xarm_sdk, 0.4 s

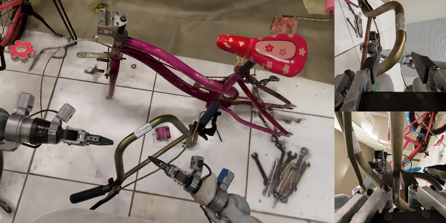R 289 63 288, 31 90 31, 24 24 -94, 11. L 291 170 395, 6 -98 -17, -15 -17 97, 52. Camera 109 -14 1196, 34 6 -94, 18 -98 0
right.set_servo_cartesian([289.1, 63.1, 288.4, -71.7, -8.0, -21.5])
right.set_gripper_position(95)
left.set_servo_cartesian([290.8, 170.4, 394.6, 99.7, -8.9, 2.2])
left.set_gripper_position(436)

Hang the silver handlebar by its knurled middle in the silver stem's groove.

right.set_servo_cartesian([289.7, 63.4, 289.8, -71.4, -8.0, -21.5])
right.set_gripper_position(2)
left.set_servo_cartesian([291.5, 166.4, 395.5, 99.4, -9.0, 2.2])
left.set_gripper_position(426)
